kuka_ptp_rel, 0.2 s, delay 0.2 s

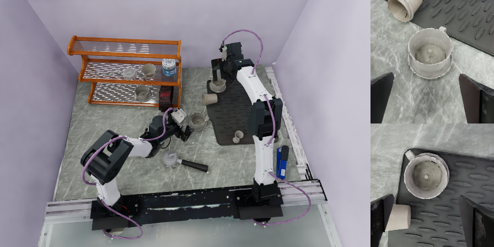R joints 8 136 125 -39 -1 -1, 587 -223 122, 65 10 -75, 14 -99 -1, 87. L joints -39 108 41 51 16 6, 347 -21 81, 57 -78 -25, -81 -58 -1, 87. Camera -100 17 957, 45 -3 -89, -7 -100 0

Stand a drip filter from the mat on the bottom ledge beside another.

R: PTP_REL {A1 0.04, A2 1.56, A3 -1.62, A4 3.34, A5 0.02, A6 0.03}
L: PTP_REL {A1 -0.88, A2 4.00, A3 2.49, A4 1.25, A5 -0.81, A6 -0.24}
L: GRIP(87.4)
